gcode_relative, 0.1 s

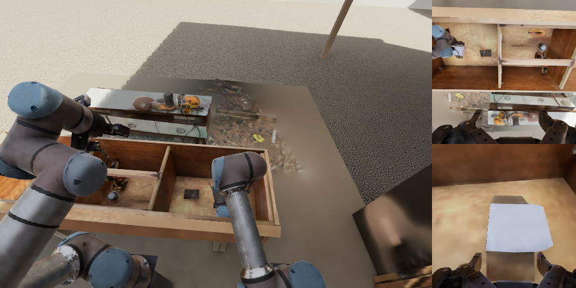R 470 -77 47, 49 -7 -87, -15 -99 0, 87. L 376 370 836, 52 0 -85, 0 100 -1, 88. Camera -75 -1 1329, 66 1 -75, 5 -100 3

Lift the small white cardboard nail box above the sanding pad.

T1 G91 G1 X1.2 Y0.0 Z-1.2 A-0.1 B-0.3 C0.0 S87.3
